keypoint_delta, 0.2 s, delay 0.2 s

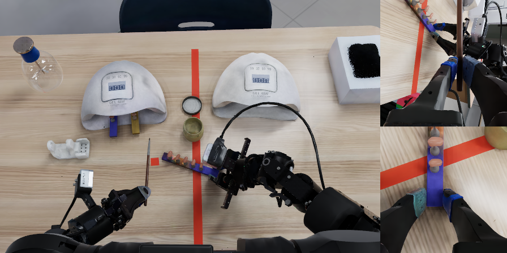R 32 855 265, -57 79 22, 36 0 93, 17. L -105 724 186, 69 40 60, 41 -90 14, 6. Camera 867, -2 91 41, 100 3 0

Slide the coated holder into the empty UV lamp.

R506485487509499528500500494 L500500500497505499502495501
